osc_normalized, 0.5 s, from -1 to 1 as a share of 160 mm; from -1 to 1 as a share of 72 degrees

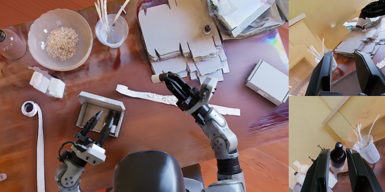R 297 -74 195, 78 60 18, 53 -48 -70, 20. L 210 100 201, 77 -63 0, -55 -67 -49, 28. Camera 118 11 1029, 16 -2 -99, -12 -99 0

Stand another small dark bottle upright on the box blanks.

[0.212, -0.254, -0.311, -0.271, 0.049, -0.119, 0.85, -0.106, 0.205, -0.179, -0.165, 0.387, 0.003, 0.32]
